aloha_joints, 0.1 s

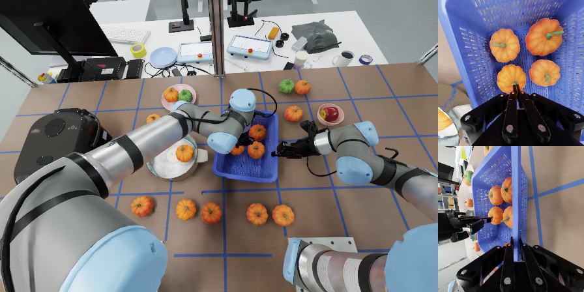R joints 66 -86 134 -125 -49 -19, 441 -229 104, 11 66 -74, -13 -73 -67, 14. L joints -121 -121 -90 -58 91 -12, 501 -74 86, 0 0 -100, -33 -94 0, 4. Camera 158 -17 806, 43 3 -90, -2 -100 -5
[-2.109, -2.110, -1.564, -1.019, 1.583, -0.206, 0.05, 1.154, -1.509, 2.340, -2.187, -0.849, -0.331, 0.16]

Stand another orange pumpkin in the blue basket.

[-2.107, -2.113, -1.571, -1.012, 1.583, -0.204, 0.01, 1.154, -1.509, 2.340, -2.187, -0.849, -0.331, 0.00]
